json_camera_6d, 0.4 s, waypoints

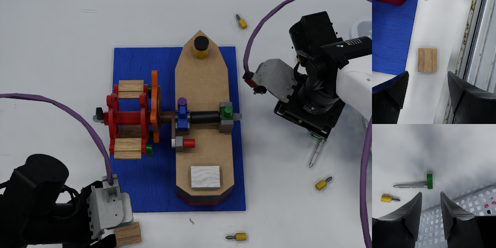R 242 3 874, -1 29 96, 47 -84 26, 28. L -122 174 782, 73 14 67, 21 89 -41, 55. Camera 860, 1 -37 -93
{"right": {"position": [0.242, 0.003, 0.874], "rotation": [-0.880, -0.458, 0.125, 0.475, -0.842, 0.257], "gripper": 0.028}, "left": {"position": [-0.122, 0.174, 0.782], "rotation": [0.647, -0.443, -0.621, 0.210, 0.886, -0.413], "gripper": 0.055}}

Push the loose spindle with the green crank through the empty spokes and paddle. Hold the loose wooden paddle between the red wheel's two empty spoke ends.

{"right": {"position": [0.242, 0.003, 0.874], "rotation": [-0.880, -0.458, 0.126, 0.475, -0.842, 0.258], "gripper": 0.028}, "left": {"position": [-0.116, 0.179, 0.793], "rotation": [0.643, -0.403, -0.651, 0.188, 0.907, -0.376], "gripper": 0.056}}
